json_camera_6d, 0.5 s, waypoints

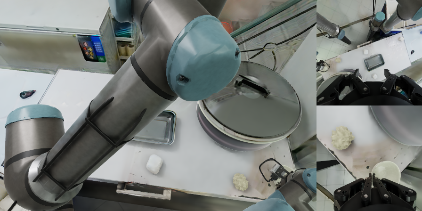R 544 359 890, 17 41 89, 69 -70 19, 4. L 39 -58 545, -15 49 86, -86 -49 13, 87. Camera 989, 0 -56 -83
{"right": {"position": [0.544, 0.359, 0.890], "rotation": [-0.703, -0.586, 0.402, 0.691, -0.696, 0.194], "gripper": 0.004}, "left": {"position": [0.039, -0.058, 0.545], "rotation": [-0.485, 0.724, -0.491, -0.862, -0.490, 0.128], "gripper": 0.087}}

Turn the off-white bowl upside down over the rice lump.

{"right": {"position": [0.541, 0.339, 0.863], "rotation": [-0.702, -0.588, 0.401, 0.693, -0.695, 0.195], "gripper": 0.000}, "left": {"position": [0.039, -0.059, 0.545], "rotation": [-0.488, 0.722, -0.490, -0.861, -0.491, 0.133], "gripper": 0.088}}
